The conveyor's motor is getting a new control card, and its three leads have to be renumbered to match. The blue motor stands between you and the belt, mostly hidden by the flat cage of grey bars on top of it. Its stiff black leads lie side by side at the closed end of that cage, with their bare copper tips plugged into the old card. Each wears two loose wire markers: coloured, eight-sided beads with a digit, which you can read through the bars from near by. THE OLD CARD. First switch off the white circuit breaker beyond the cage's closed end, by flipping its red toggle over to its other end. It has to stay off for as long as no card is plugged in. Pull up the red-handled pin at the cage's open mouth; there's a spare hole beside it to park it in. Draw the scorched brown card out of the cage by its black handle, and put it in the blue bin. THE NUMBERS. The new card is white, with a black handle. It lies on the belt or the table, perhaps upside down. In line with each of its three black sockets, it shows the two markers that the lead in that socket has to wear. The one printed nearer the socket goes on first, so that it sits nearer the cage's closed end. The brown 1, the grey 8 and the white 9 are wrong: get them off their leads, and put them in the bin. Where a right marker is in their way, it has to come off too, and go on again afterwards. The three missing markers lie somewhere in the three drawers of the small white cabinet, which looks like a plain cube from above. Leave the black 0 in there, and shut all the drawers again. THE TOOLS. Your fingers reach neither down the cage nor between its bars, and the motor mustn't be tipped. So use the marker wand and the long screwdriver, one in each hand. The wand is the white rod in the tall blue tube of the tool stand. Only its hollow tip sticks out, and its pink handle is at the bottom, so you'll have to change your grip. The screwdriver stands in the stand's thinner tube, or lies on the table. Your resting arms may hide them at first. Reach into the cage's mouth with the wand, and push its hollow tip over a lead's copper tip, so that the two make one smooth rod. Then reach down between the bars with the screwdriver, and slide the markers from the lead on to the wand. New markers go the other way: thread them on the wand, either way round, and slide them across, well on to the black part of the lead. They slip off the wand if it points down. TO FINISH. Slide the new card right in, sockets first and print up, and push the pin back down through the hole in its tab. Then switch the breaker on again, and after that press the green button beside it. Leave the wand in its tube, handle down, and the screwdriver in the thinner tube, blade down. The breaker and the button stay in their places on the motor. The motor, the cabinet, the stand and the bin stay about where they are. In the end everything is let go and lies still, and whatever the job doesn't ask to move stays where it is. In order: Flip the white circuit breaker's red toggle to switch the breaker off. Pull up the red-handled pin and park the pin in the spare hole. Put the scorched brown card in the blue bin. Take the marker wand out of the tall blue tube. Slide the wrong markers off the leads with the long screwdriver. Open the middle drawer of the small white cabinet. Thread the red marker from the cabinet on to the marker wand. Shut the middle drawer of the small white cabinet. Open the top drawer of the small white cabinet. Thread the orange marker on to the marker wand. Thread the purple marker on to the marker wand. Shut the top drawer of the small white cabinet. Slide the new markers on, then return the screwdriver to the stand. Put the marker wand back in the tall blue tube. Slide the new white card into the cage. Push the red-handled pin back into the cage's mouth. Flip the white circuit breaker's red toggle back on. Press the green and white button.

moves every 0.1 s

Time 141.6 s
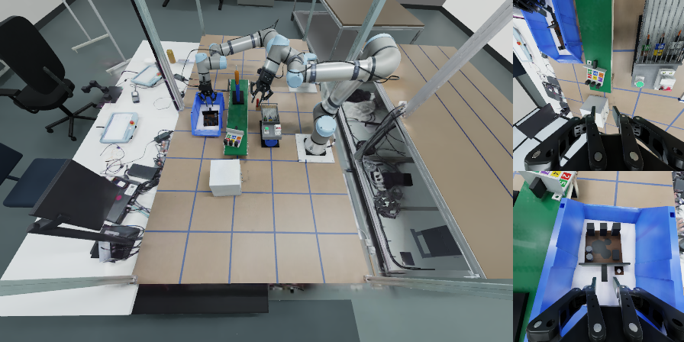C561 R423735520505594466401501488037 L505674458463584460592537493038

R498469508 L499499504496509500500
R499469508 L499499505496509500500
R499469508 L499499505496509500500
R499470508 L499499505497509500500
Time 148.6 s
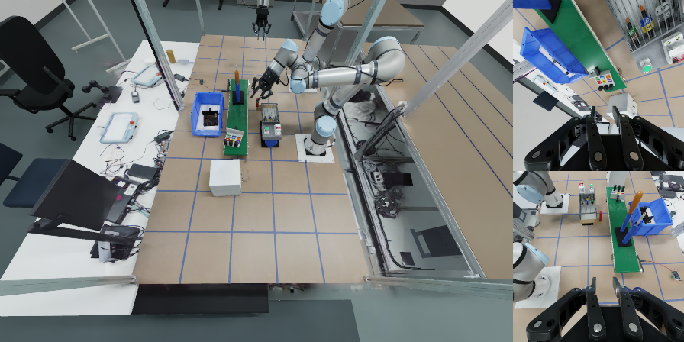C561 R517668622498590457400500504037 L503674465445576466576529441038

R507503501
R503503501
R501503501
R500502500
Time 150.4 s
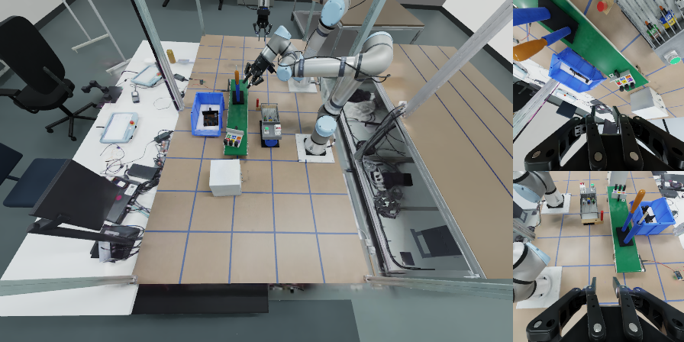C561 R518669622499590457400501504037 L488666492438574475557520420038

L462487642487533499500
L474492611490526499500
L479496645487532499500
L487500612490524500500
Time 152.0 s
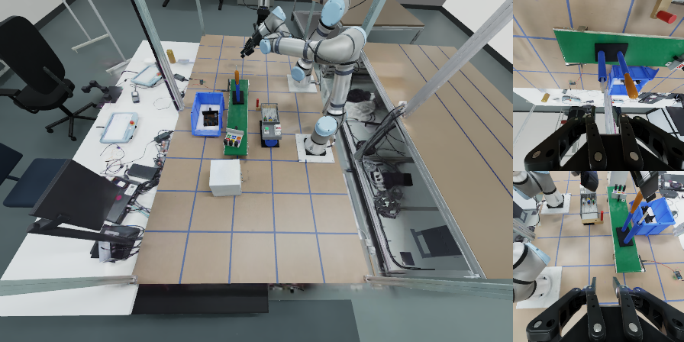C561 R518669622499590457400501504037 L482665564429571495507500400038

hold
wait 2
L500513499
L500537499
L500549499
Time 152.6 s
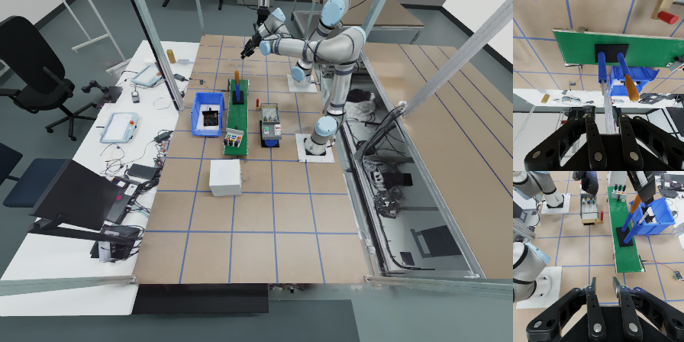C561 R518669622499590457400501504037 L482667564430571495507500400038

L500544499
L500532499
L500519499
L500510499
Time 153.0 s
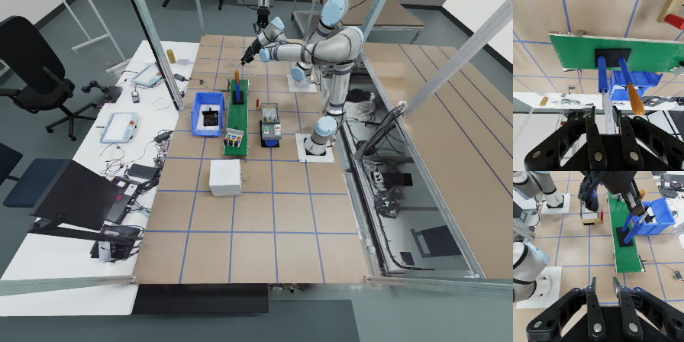C561 R518669622499590457400501504037 L482677564430571495507500400038

L500504499
hold
L500497500
L500496500
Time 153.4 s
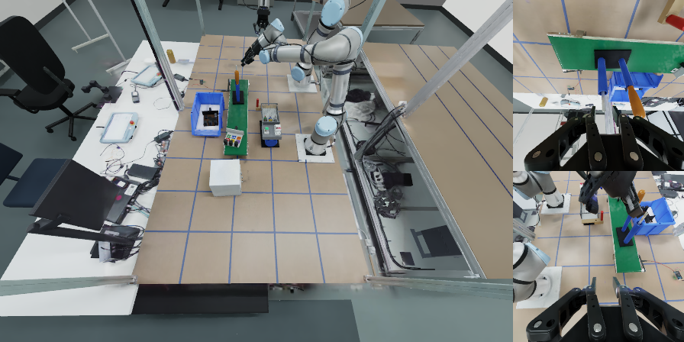C561 R518669622499590457400501504037 L482679564430571495507500400038

L500496500
L500496500
L500496500
L500497500
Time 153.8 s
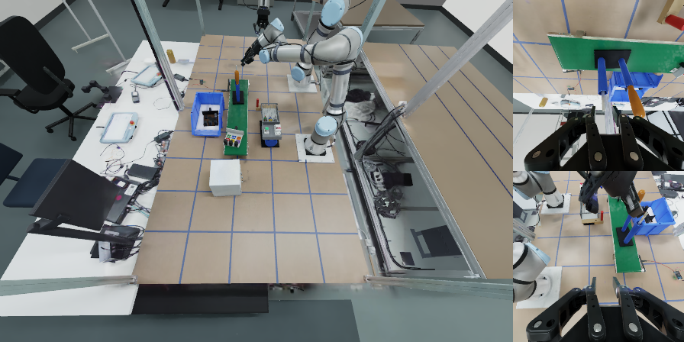C561 R518669622499590457400501504037 L482678564430571495507500400038

L500497500
hold
hold
hold
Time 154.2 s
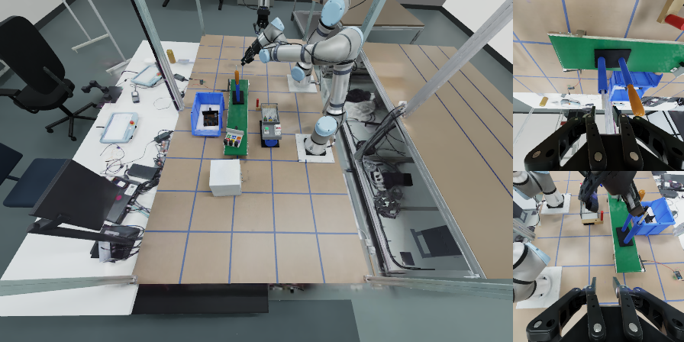C561 R518669622499590457400501504037 L482677564430571495507500400038

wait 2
L496505500
L492509499
L489512498
L487515498
L487516498
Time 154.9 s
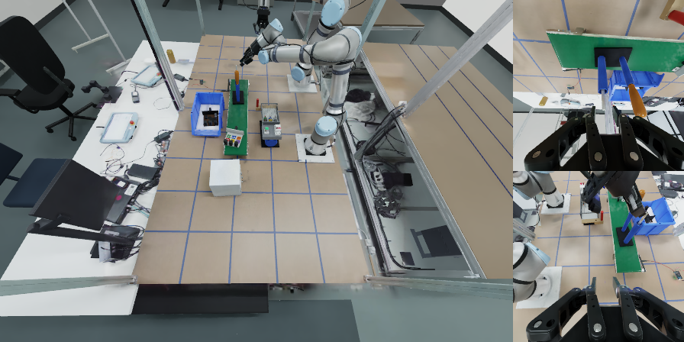C561 R518669622499590457400501504037 L480678563429571496507500400038

L488515498
L488514498
L489513498
L490512498499499500500
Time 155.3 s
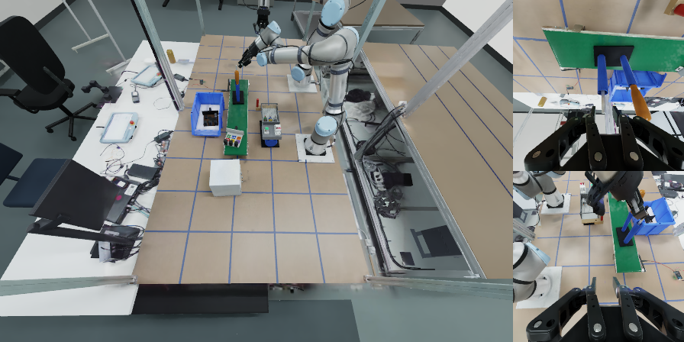C561 R518669622499590457400501504037 L477682563429571495507500400038

L492511499
L493510499
L493508499
L493508500
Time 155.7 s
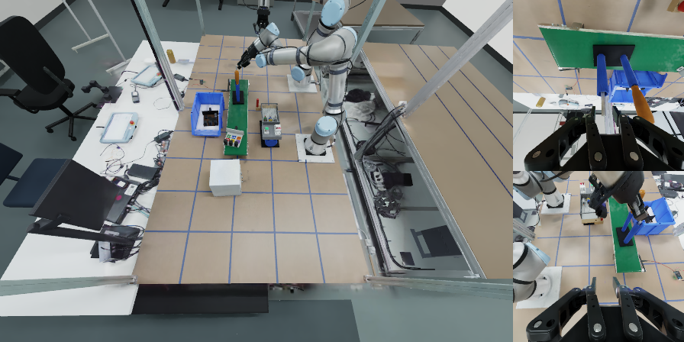C561 R518669622499590457400501504037 L475683562429570495507500400038

L494507500
L494507500
L495507500
L495507500
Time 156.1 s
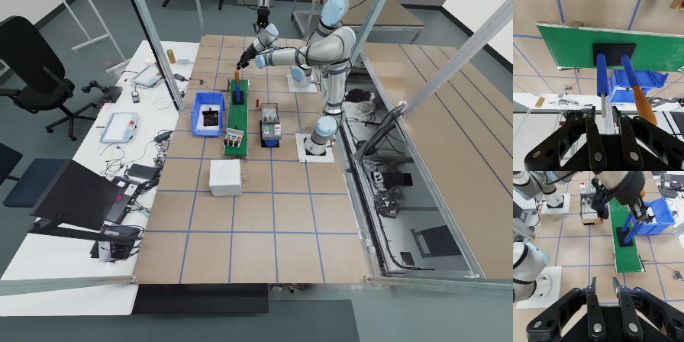C561 R518669622499590457400501504037 L474684562429570494508500400038

L497506500
L497505500
L497505500
L497505500
